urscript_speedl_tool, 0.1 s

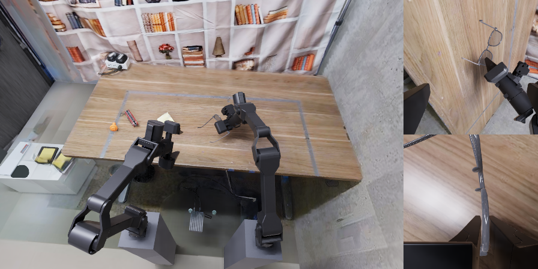R 148 908 680, -27 91 31, 88 9 47, 5. L -82 753 482, 48 64 61, 18 -75 64, 84. Camera 945, 1 82 57, 100 -1 0

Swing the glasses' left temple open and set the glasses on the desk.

speedl(in_tool([-0.005, 0.002, -0.001, -0.04, 0.00, -0.04]), a=5) # right
rq_move(171) # right
speedl(in_tool([0.008, -0.004, -0.001, 0.00, 0.00, 0.00]), a=5) # left
rq_move(0) # left
